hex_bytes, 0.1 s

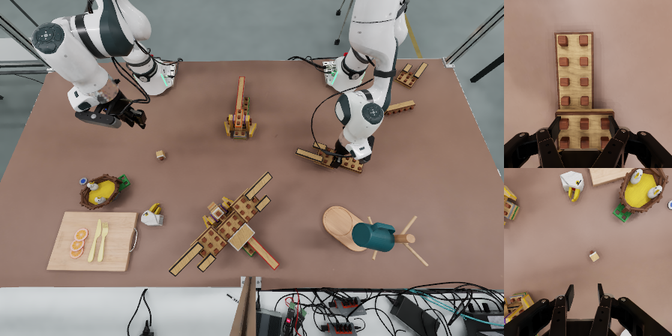R -442 659 415, 0 100 0, -98 0 21, 43. L 374 903 374, 1 100 -3, -38 -2 -93, 78. Camera 939, -2 94 34, 100 2 0

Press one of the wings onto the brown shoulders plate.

80080080080080080085A8018037F1800800800000
